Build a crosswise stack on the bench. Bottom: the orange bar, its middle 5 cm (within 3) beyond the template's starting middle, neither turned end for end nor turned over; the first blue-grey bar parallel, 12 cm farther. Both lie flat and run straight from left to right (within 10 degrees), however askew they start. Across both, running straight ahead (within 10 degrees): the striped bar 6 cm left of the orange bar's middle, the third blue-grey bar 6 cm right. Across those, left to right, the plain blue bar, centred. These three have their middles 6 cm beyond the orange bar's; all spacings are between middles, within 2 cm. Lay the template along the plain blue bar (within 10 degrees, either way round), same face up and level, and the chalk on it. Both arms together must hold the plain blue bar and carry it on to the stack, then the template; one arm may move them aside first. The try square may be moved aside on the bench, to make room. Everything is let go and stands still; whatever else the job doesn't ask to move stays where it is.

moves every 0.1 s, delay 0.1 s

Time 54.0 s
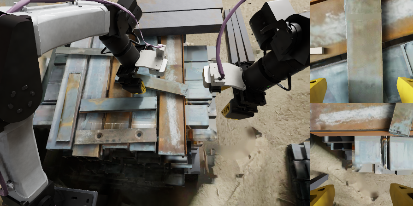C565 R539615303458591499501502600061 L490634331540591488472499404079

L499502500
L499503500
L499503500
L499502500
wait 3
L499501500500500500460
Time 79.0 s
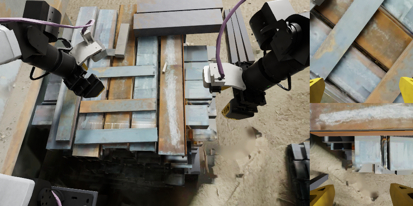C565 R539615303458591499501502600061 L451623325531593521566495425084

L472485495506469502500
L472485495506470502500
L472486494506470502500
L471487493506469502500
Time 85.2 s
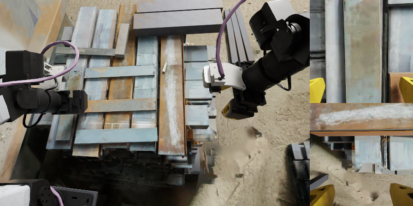C565 R539615303458591499501502600061 L430634313499592540600500501084

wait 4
L500499501500500501460
L500499501500500501460
L500499501500500501460
L500499501500500501460
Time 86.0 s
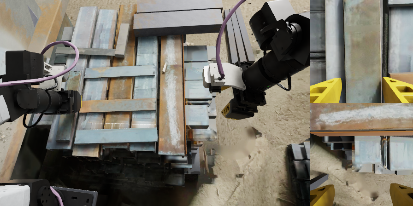C565 R539615303458591499501502600061 L430634313499592540600500501042

L500499501500500501463
L499499501500500501463
L499499501500500501463
L499480501
L500462501
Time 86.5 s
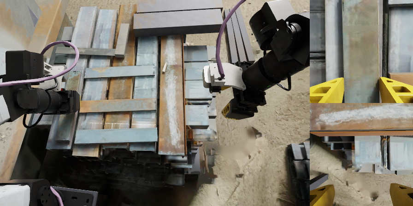C565 R539615303458591499501502600061 L430634313499592540600500501039

L517452506
L535448513503499500490
L546464514503499499490
L545480510502497499490
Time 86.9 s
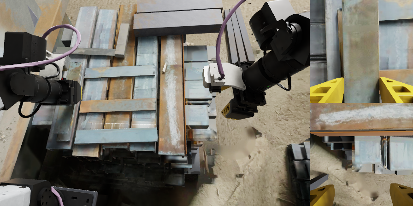C565 R539615303458591499501502600061 L437623315500592540600501498039

L538493509500494500490
L525495508500493501490
L527490514503493500490
L531486518505493500490
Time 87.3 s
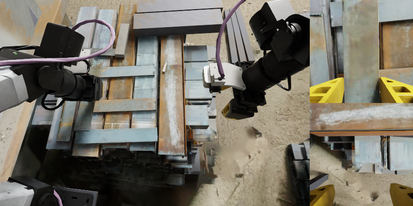C565 R539615303458591499501502600061 L451623316500593536600501497039

L538486520506493500490
L531487516505495500490
L529488515505494500490
L531488516505494500490
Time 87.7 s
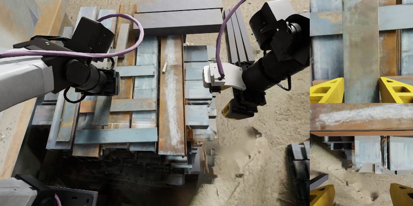C565 R539615303458591499501502600061 L463622320499593537600502498039

L537488519506494501490
L531488515505495500490
L528496513505495500490
L525503513505494500490
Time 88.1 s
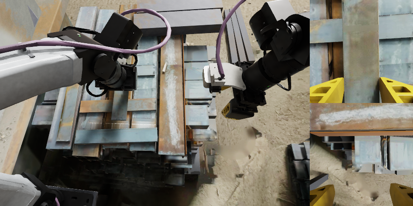C565 R539615303458591499501502600061 L474622323498592538600502499039

L521505512505494501490
L516508512505496500490
L509507512506497498490
L504502513507498498490
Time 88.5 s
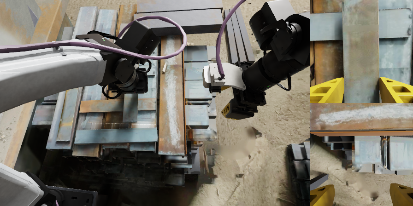C565 R539615303458591499501502600061 L479628324496593537600504502039

L502505510505499498490
L500508507503500499490
L499510506
L499507506
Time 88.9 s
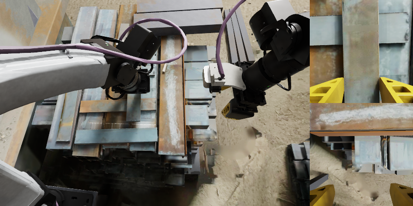C565 R539615303458591499501502600061 L480631325497592539600502502039

L499505504501501500490
L500503503
L500504501
L499506500499501500490
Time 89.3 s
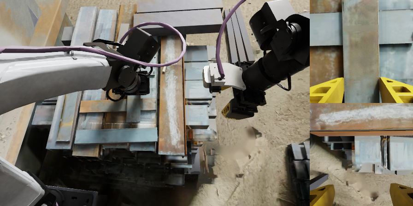C565 R539615303458591499501502600061 L479633325497592539600502502039

L498508499
L498508498
L497507496
L497507496497501502490
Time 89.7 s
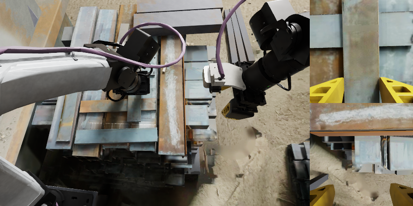C565 R539615303458591499501502600061 L480634326498592540600501502039

L497507496497501502490
L497507496497501502490
L497507496497501502490
L497507496497501502490
L497507496497501502490
L497507496497501501490
L498496498499501501515
L500485500500500500515
L497468499500500500514
L496451501
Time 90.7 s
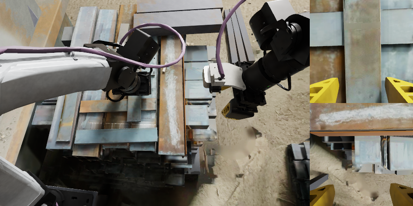C565 R539615303458591499501502600061 L479634325497592538600503502052

L482451501502500499514
L469458498503500498514
L458471494502500500507
L454484491
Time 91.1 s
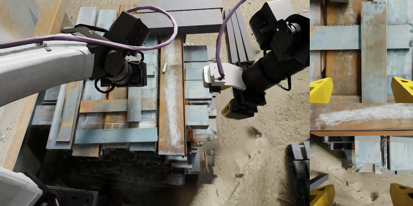C565 R539615303458591499501502600061 L473623326496592539600502503066

L456490490500503501500
L457490491501504500500
L473488494502504499500
L474487496504505499500
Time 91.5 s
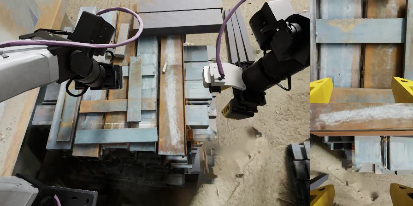C565 R539615303458591499501502600061 L457623324493593537600505505066

L472488497504505499500
L464490495503504499500
L472488499504503499500
L475489499505504499500
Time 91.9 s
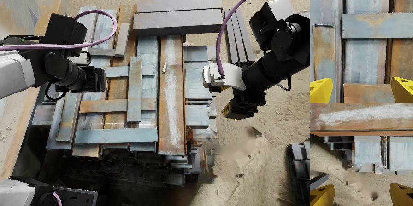C565 R539615303458591499501502600061 L446623322493593536600506505066

L472491498505505499500
L465491497505505499500
L468501500505504499500
L481509502506505499500
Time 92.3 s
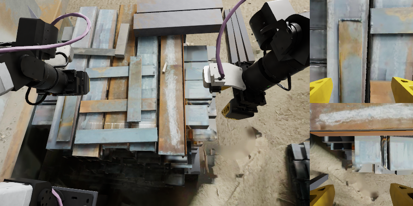C565 R539615303458591499501502600061 L434623320492593535600506505066

L491514503506506499500
L498507506506505499500
L501505510507503499500
L502505511507502499500
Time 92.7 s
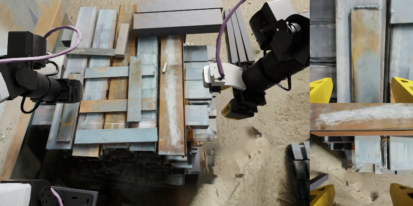C565 R539615303458591499501502600061 L429629318493593535600507502066

L503508508505501499500
L503505507505501499500
L502502507505501498500
L502501507505501498500
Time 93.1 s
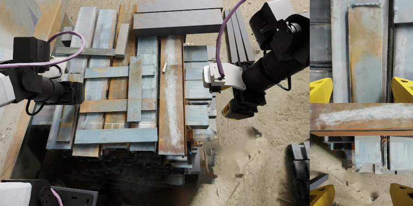C565 R539615303458591499501502600061 L429633318493593536600507501066

L502502506505501499500
L503503506504501499500
L503503505504500499500
L503500506504500499500
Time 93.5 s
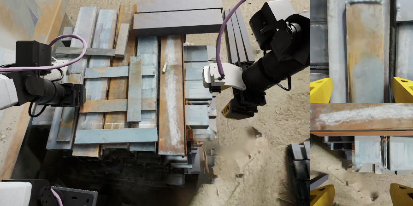C565 R539615303458591499501502600061 L429636318494593537600507501066

L502497506504500499500
L502497504503500499500
L503497503503500499500
L503497502503501498500
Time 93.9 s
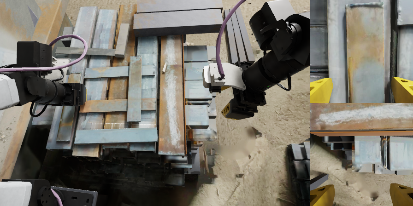C565 R539615303458591499501502600061 L429636319493592538600507501066

L503497502503500498500
L503497502
L503497501
L503497501
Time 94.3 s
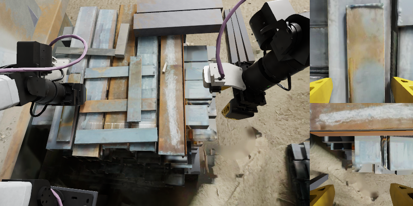C565 R539615303458591499501502600061 L429636320493592538600507501066

L503497501
L503497501
L503497501
L504497501502501499460
L504497501501501499460
L498496501501499501460
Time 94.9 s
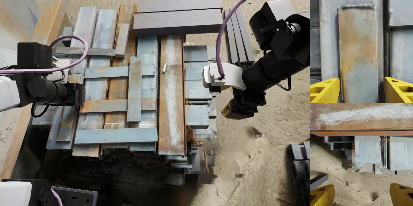C565 R539615303458591499501502600061 L432636320498592540600503498044

L490497500501496503463
L492496501501497503463
L493496501501497503463
L493479501501497503490
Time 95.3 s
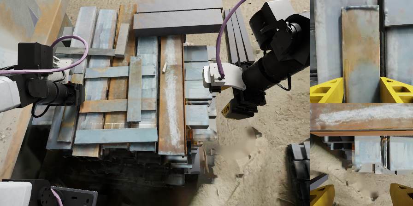C565 R539615303458591499501502600061 L432636320499592540600502498039

L493462501501497503490
L506450509501496503490
L519441522504495504490
L530455529505495504490
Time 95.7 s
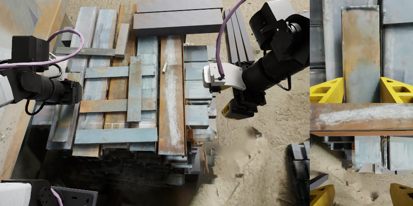C565 R539615303458591499501502600062 L433630320497593537600503499039

L535473526503494503490
L531490522500492503490
L527502521500491503490
L524502524504491503490
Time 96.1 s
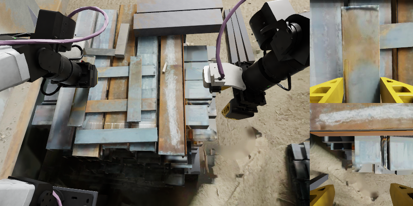C565 R539615303458591499501502600062 L446624327497593537600505498039

L518498524506491503490
L509500523508493502490
L502500522509494501490
L499499519509495501490
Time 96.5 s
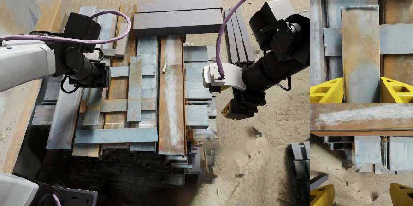C565 R539615303458591499501502600062 L452629329494594535600506501039

L498502515507497501490
L497504511505498501490
L497504511504499501490
L498503511504500500490
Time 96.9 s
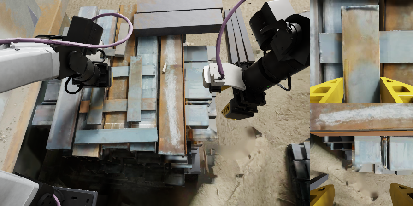C565 R539615303458591499501502600062 L452632330494593537600505502039

L498500511504500500490
L498500510504500500490
L499501508504500501490
L500502507503500501490
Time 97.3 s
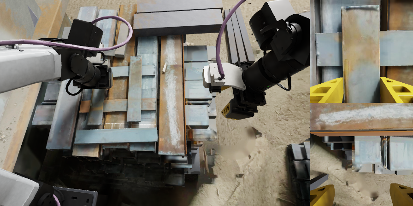C565 R539615303458591499501502600062 L452634331495593537600505502039

L499501506
L499501505
L498500504
L498500503
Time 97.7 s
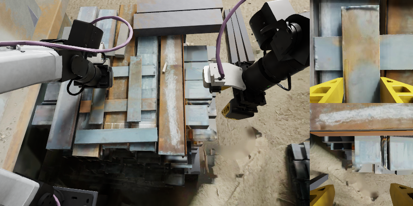C565 R539615303458591499501502600062 L452634332495592539600504502039

L498500503
L498500502
L498500503
L498500502
L498500502
L498500503
L498500503
L498500502
L498500503
L498500503
L498500502
L498500503
L498500503
L498500503
L498500502
L498500503
L498500502
L498500502
L498500502
L498500502
L498500502
L499500501500500501515
L500499500500500500515
L500485500500503500514
L500470500500505500500
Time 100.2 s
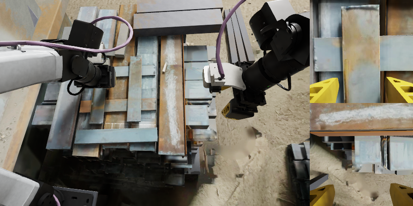C565 R539615303458591499501502600062 L452635332495592539600504502052

L500460499500513500532
L501451501503519499532
L500455494503524498517
L499464484501527499500
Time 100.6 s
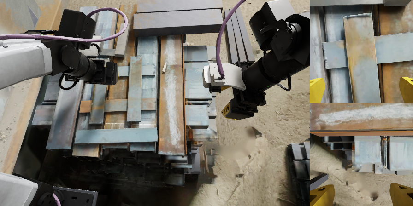C565 R539615303458591499501502600062 L452625332501592539599504488084

L499475475500529499500
L499483469500530499500
L499491464499531499500
L499495463499531499500
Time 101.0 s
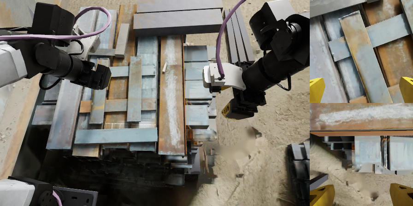C565 R539615303458591499501502600062 L450620326510592539594504466084

L499495464499531499500
L500494464500531498500
L500494464500531498500
L501494463500531497500
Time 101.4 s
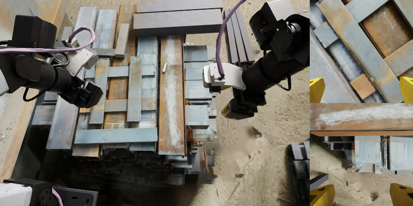C565 R539615303458591499501502600062 L448620316520592533581503442084

R486501496500500500522 L501495464500530497500
R472503491500500500522 L502495465500529497500
R468503490500500500512 L503496471500524497500
R466503488 L504496473500522497500
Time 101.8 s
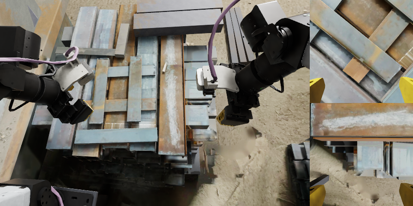C565 R533616301458591497499502600083 L446619308528592526564503423084

R466501491501503500500 L504496473499521497500
R462501490502503499500 L503495472499521497500
R472500494502503500500 L504495477499516497500
R473501494502504499500 L503495477499516496500
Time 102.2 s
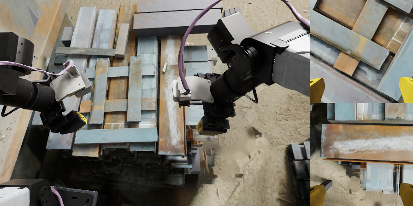C565 R521617296458591495496503600083 L445619302532592520549502413084

R471502494502505499500 L503496475499517496500
R463503491502504499500 L502496472499518496500
R470503493501503500500 L504496476499515496500
R471505495501504499500 L504498476499515496500
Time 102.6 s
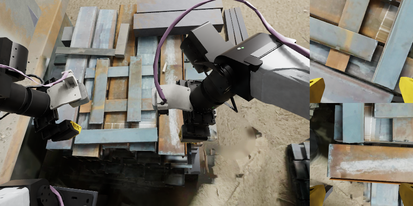C565 R509617291458591496495502600083 L444619296535592515534502406084

R468507497501505499500 L504501476499516496500
R460508495501504499500 L503503474498518496500
R468504499501503500500 L504501478499515496500
R473510504503504501500 L505505482499516496500
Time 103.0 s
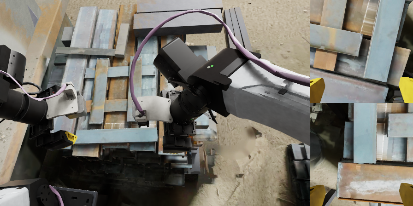C565 R501620286460592494495504600083 L444621292537593510522502402084

R478516507503505501500 L506510484498517496500
R479521506503504501500 L506512485498517496500
R484519503502503500500 L505508488498513496500
R492520503502503500500 L505508493500508496500
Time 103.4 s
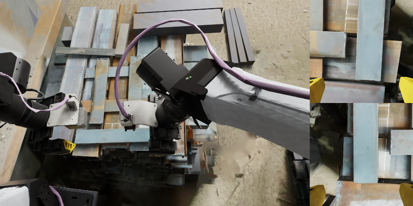C565 R494623286459591496496503600083 L444625289538593502507500400084

R496519505502503500500 L505510496500504496500
R498520505 L505512496499502496500
R498518504 L505509497499501496500
R498515504 L505506499500500496500
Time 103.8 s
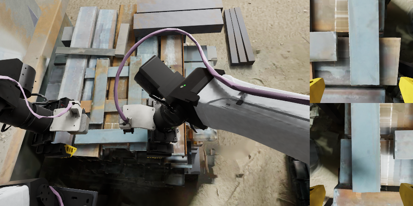C565 R493628286459591496497503600083 L444629288538593500502499400084

R498514504 L505505499500500496500
R499515504 L505505497500500496500
R499516503 L505506497499500496500
R500516502 L505505497499500496500
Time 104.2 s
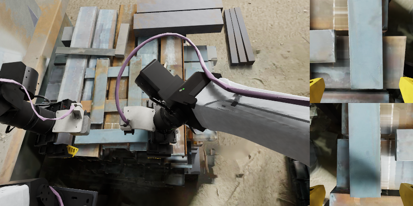C565 R493630286459591497498502600083 L444632288538593501501500400084

R499512503 L506503497499499496500
R499509503 L506500497499499496500
R499507503 L506497497499499496500
R500507502 L506496497499499496500
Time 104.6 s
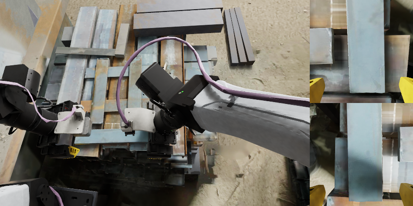C565 R493632286459591497498502600083 L444634288538593501501501400084

R500507502 L506496496499499496500
R500507502 L506496496498499496500
R500507501 L506496495498499496500
R501507502 L506496495498499496500
R501507502 L506496495498500496500
R501507502 L506496495498500496500
R501507502 L506496495498499496500
R500507502 L506496495498499496500
R500506501 L506496495498499496500
